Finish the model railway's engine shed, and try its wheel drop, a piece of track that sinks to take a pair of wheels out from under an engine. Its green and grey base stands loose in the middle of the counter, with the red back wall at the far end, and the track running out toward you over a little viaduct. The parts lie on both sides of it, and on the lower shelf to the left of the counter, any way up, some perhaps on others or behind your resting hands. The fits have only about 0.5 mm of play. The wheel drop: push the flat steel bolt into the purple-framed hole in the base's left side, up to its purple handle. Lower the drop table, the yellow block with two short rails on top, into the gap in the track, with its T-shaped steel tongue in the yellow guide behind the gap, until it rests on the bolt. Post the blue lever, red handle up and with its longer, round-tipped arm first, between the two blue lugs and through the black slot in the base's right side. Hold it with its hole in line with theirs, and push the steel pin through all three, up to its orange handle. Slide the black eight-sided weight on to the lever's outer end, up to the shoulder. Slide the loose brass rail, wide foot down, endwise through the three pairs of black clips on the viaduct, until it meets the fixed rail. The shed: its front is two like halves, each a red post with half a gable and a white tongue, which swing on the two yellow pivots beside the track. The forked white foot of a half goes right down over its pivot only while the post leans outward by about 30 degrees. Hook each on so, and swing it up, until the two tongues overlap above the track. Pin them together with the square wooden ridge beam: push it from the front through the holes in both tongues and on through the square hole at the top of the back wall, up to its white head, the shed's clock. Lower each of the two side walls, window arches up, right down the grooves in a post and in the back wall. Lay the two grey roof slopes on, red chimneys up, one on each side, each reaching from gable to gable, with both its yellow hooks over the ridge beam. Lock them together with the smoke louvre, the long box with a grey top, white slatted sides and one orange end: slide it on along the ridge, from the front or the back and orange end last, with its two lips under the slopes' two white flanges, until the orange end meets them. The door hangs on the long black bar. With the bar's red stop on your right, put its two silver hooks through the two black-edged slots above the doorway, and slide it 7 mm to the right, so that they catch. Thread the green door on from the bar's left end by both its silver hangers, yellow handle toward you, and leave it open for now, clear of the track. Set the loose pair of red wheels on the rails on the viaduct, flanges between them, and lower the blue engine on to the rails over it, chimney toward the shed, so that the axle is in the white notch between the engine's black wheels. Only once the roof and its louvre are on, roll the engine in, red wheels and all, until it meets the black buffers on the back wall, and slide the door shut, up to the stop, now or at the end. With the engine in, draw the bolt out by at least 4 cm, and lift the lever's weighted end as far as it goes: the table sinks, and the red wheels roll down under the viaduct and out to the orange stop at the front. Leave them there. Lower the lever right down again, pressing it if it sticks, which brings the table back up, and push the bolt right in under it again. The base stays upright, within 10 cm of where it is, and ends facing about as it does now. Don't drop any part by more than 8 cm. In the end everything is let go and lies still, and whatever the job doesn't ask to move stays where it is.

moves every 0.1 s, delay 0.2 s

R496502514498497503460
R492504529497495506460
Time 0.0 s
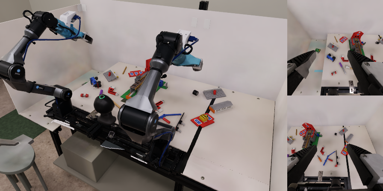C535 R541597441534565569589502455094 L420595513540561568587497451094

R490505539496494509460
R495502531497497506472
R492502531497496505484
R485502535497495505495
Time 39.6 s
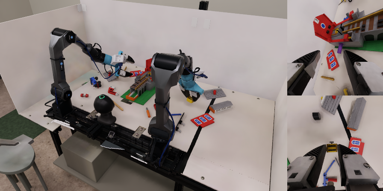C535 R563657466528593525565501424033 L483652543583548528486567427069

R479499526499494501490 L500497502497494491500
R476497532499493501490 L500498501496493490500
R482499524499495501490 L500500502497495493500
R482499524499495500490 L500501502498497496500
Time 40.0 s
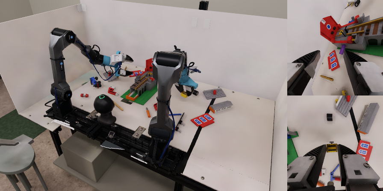C535 R556655477525593527572501430033 L482649544586540533499565424069

R479499526499495500490 L501502501
R475497531500494500490 L501504500
R482498523500495500490 L501504499
R483498523500495499490 L501504500
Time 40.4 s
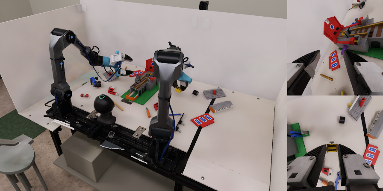C535 R549653487523593530577502436033 L481649544586536536505565424069

R480498526500495499490 L501504500
R476497531500495498490 L501503499
R482499523500496498490
R482499522501496498490
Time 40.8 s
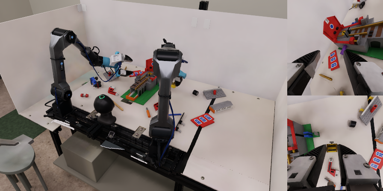C535 R543651495521592532580503440033 L482649544586536536505564423069

R480499525501496498490
R478497530501496497490
R482499522501497498490
R482499522501498498490
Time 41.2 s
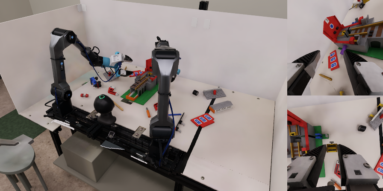C535 R534650505520591536584503446033 L481649544586536536505564423069

R480500524501498498490
R476499530502498497490
R481500522501498497490
R481501522501499497490
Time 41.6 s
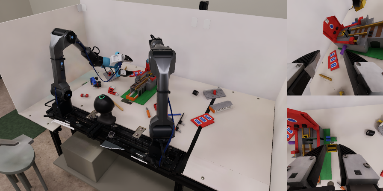C535 R528649513520590538586503449033 L482650544586536536505564423069

R480503523501500497490
R479503525501501497490
R481503521
R484504516501501498490
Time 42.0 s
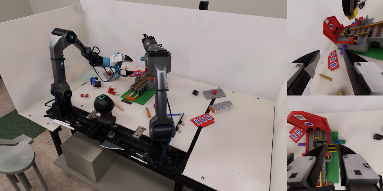C535 R519648523521589541587502451033 L482650544586536536505564423069

R488505513501502498490
R491505511501503498490
R492505510500503498490
R494504508500502498490
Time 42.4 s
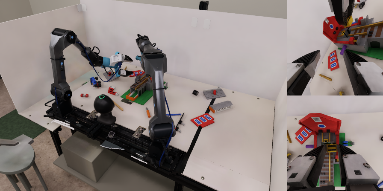C535 R513649529521588542587502451033 L482650544586536536505564423069

R495504506500502498490
R496504506500502498490
R496504506500502498490
R496503506
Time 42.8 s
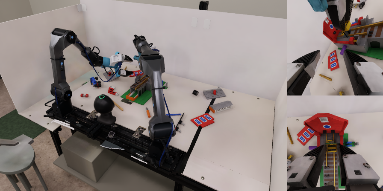C535 R510650531523588542586502450033 L482650544586536536505564423069

R498503504
R500502502
R502502500
R502502500
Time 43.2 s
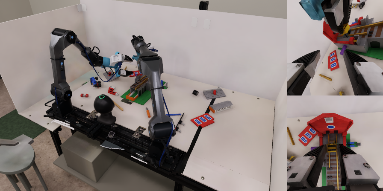C535 R508651533523588542586502449033 L482650544586536536505564423069

R502502500
R502502500
R502502500
hold
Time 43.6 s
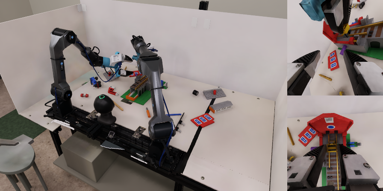C535 R508651533524587542586501449033 L482650544586536536505564423069

hold
hold
hold
R501503500
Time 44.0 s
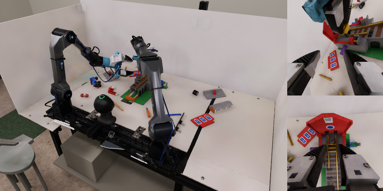C535 R509651533525587542586500448033 L482650544586536536505564423069

R502506501
R502506501
R501506501
R501506501
R501507502
R501507502
R501505501
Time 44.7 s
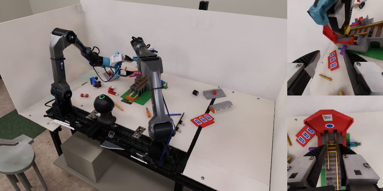C535 R509653533525587541586500448033 L482650544586536536505564423069

R502504501
R502503501
R502502501
R502502501
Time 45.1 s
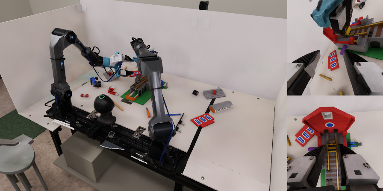C535 R509654533525587542586500448033 L482650544586536536505564423069

R502502501
R501502501
hold
hold
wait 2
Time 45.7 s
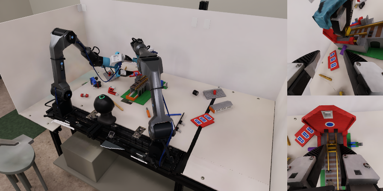C535 R509654533525587542586500449033 L482650544586536536505564423069

R499503500
R498506500
R498506500
R499505500500500499490
R499505500
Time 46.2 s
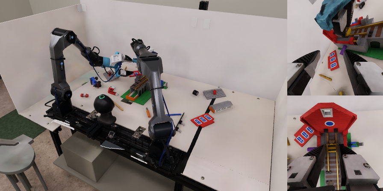C535 R509656533525587542586500449033 L482650544586536536505564423069

R499503500
R500502500
hold
hold
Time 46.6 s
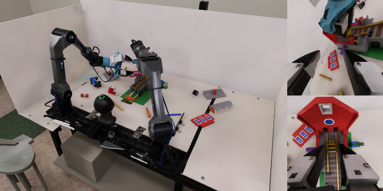C535 R509657533526587542586500448033 L482650544586536536505564423069

hold
R500500500500500499514
R499500500500500500514
R500500500500500500511
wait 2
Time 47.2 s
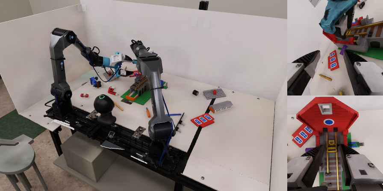C535 R509657533526587542586499448045 L482650544586536536505564423069

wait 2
R496490494
R493479487
R492476474499502503484
R492477463498505506484
R495484464498505506491
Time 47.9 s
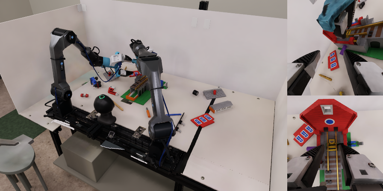C535 R508654532526587542586499449042 L482650544586536536505564423069

R496493461496506507500
R496498457495506507500
R495500454495507508500
R495499467497505506500
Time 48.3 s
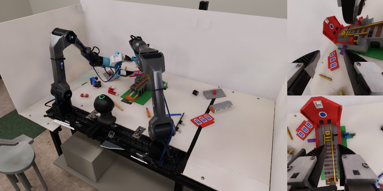C535 R507649520523589539583503444030 L482650544586536536505564423069

R496500468497504506500
R497503464497504506500
R497505457495505506500
R496503468497505505500
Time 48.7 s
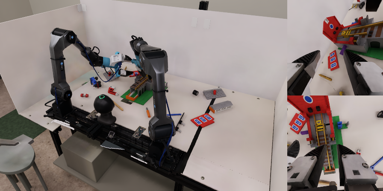C535 R506649508520592533579505439030 L482650544586536536505564423069

R497504469496505505500
R498505464496505505500
R498507457494505506500
R498506468496504505500
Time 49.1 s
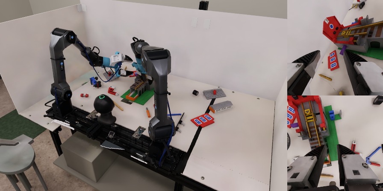C535 R506651496518594528576505435030 L482650544586536536505564423069

R498506468496504504500
R500507464495505504500
R500509458494505504500
R499507467495504503500
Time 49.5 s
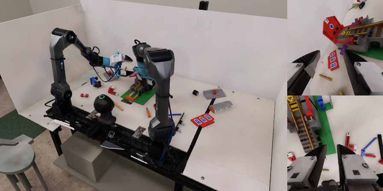C535 R507653484515596523573505431030 L482650544586536536505564423069

R500508466495504503500
R501509462494505503500
R503510456493505503500
R501507467494504503500
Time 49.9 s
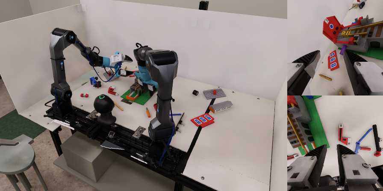C535 R507655475514597518570503429030 L482650544586536536505564423069

R502508466494504503500
R504509462493505502500
R506510457492506502500
R505508465494505502500
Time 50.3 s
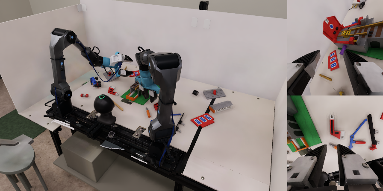C535 R508658462512599512567501426030 L482650544586536536505564423069

R504507469494504501500
R504506472495504501500
R504505474495504501500
R504505476495503501500
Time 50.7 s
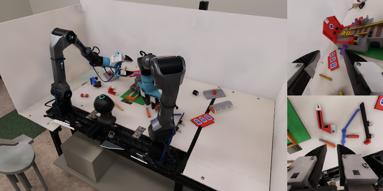C535 R510660452511599507564498423030 L482650544586536536505564423069

R503504479495503501500
R503503482495503500500
R502503484496502500500
R502503485496502501500
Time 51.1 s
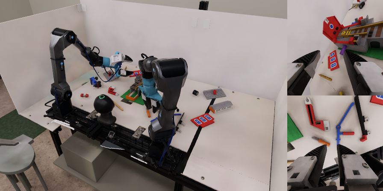C535 R511662447511599503563496422030 L482650544586536536505564423069

R502503484496502501500
R502502485496502501500
R501502487497502500500
R501501490497502500500
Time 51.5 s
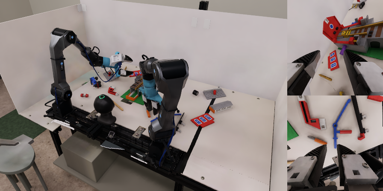C535 R511662444511599502562495422030 L482650544586536536505564423069

R500501492497502500500
R500500493
R500500493
R500500494
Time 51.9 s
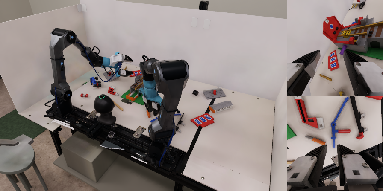C535 R512663442511599501561494421030 L482650544586536536505564423069

R500500495
R500500496
R500500498
hold
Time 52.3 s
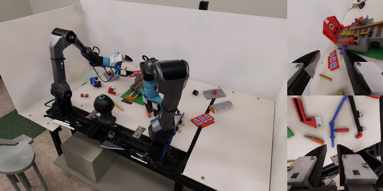C535 R512663441511599499561493421030 L482650544586536536505564423069

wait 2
R501509500
R501516500
R502520502
R502519505
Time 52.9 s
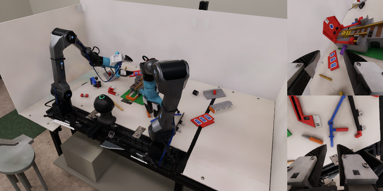C535 R512664440511599498560491421030 L482650544586536536505564423069

R502515505
R501512505
R502511504
R502511504
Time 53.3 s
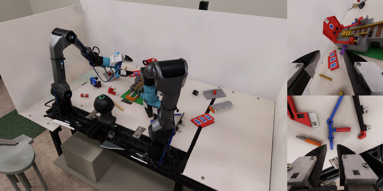C535 R512669440510599498560492421030 L482650544586536536505564423069

R503511504
R503511504
R503508504
R503505504
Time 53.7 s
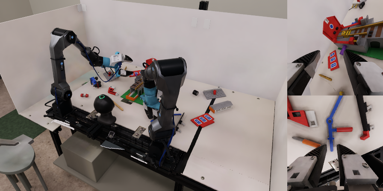C535 R512672440510599498560492420030 L482650544586536536505564423069

R503503504
R502502504
R502502503
R502502503
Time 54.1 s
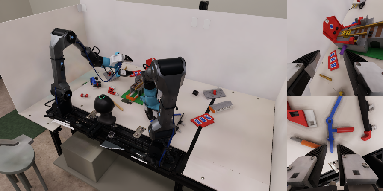C535 R512673440510599498560492420030 L482650544586536536505564423069

R502502503
R501501502
hold
hold
hold
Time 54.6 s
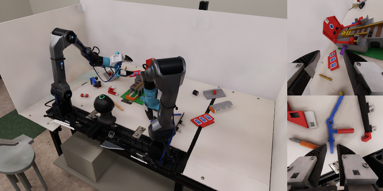C535 R513673440511599498560492421030 L482650544586536536505564423069

R500500501500500500470
R500500500500500500470
R500500500500500500485
R500500500500500500492
R500500500500500500492
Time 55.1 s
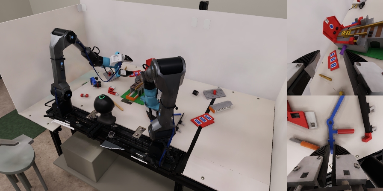C535 R513674441511599498560492421009 L482650544586536536505564423069

R500500500500500500492
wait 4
R500488500
R499477500
R499473504502491500492
R498474509503483500492
R498481511503476499492
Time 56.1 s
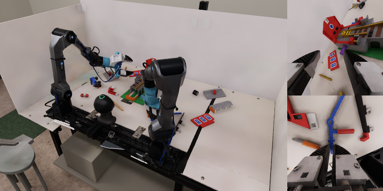C535 R513670441511599498560492421009 L482650544586536536505564423069

R498485513504474499492
R498488513504473498492
R497488514504472498492
R496488516505472497492
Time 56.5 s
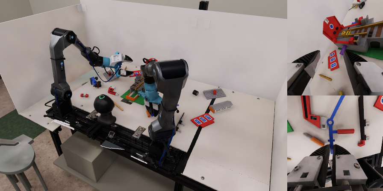C535 R513666444511599503576494436009 L482650544586536536505564423069

R496487517505473497492
R496487518506473497492 L504492497495494498460
R496486518506473497492 L508485494489488497460
R495486518506472497492 L507479494485483495473
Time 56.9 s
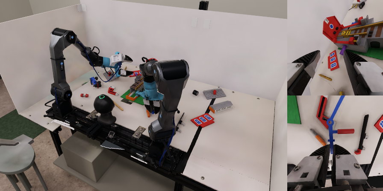C535 R513664446512599508590492457009 L482650544586536536505564423069

R495486518506472496492 L503475496484481494491
R494485518506473496492 L497477498483480494500
R494485518507473495492 L494479498483481493500
R494484517507473495492 L491480499483481493500
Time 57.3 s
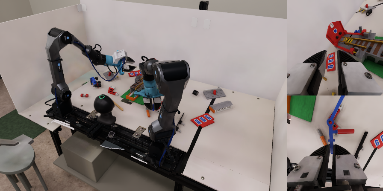C535 R513662450512598514598490484009 L485645541582538543519553417029

R494484517507473495492 L491480499483482492500
R494484517506473494492 L490481497482483492500
R493483518506473494492 L490481497482484491500
R493482518507474494492 L490482495482485491500
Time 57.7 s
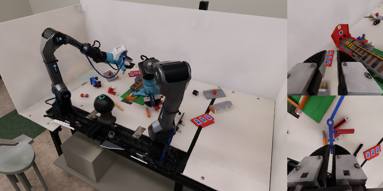C535 R512659455513597522598484515009 L483640540574543552542532415029

R493482518507474494492 L490483494482485491500
R493482517507474493492 L490485492481486491500
R493482517507473492492 L490486491480487491500
R492481517507474492492 L491487489480488491500
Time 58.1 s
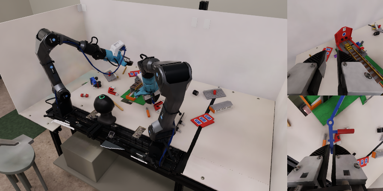C535 R511656458512595529589477540009 L480637537569548555558510419029

R492481516507474492492 L491488488479489491500
R492480516507474492492 L493489485479491491500
R492480516507474491492 L495489482479492491500
R492479516507474491492 L495490480479493491500
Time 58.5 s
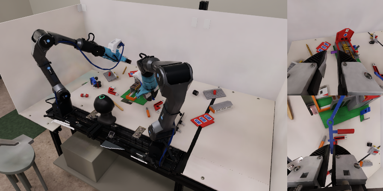C535 R510653462512593535572467562009 L477635533565555553570486430029

R491479516508475491492 L495490480479493492500
R491479515508475490492 L497490477478493492500
R491478515508475490492 L498490476477493492500
R491478515508476490492 L498490475477494492500
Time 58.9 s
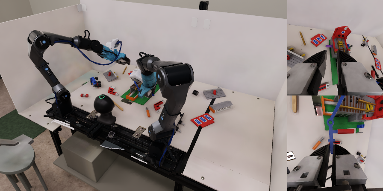C535 R509649465511590542548459577009 L475635526565561544573464442029

R491477515508476490492 L498491473477495492500
R491477514508476489492 L500490471477496492500
R491477514508476489492 L501489470477496492500
R491477514508476488492 L502487468477497493500
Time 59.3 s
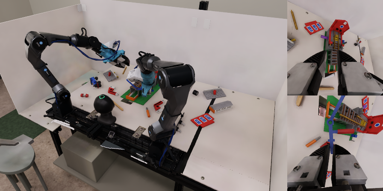C535 R508645469509587548522451584009 L475634517567567532573445460029

R490476513508476488492 L503486467477498493500
R490476513508477488492 L503485465477499493500
R490475512508477488492 L503485464476500493500
R490475512508477487492 L503483463476501494500
